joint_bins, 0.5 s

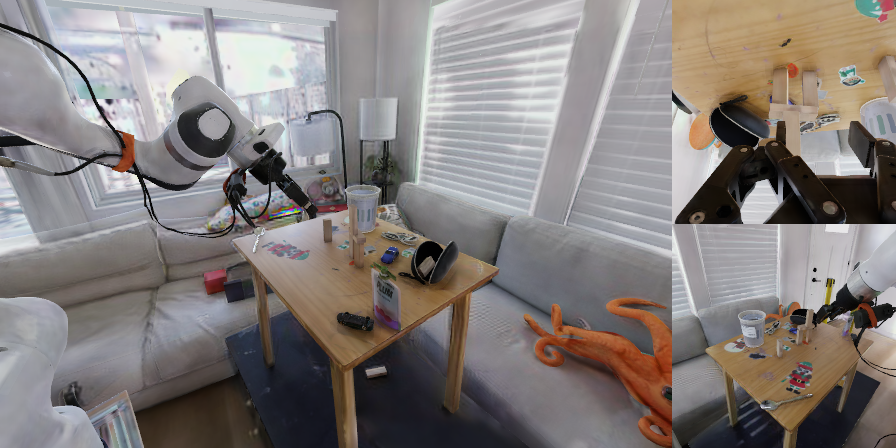R joints -17 -27 27 -139 -20 146 51, 539 61 174, 57 -28 -77, 42 91 -2, 58. Camera 124 -454 402, 64 66 -39, 71 -71 -2

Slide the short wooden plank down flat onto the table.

112 132 144 131 111 137 152 169
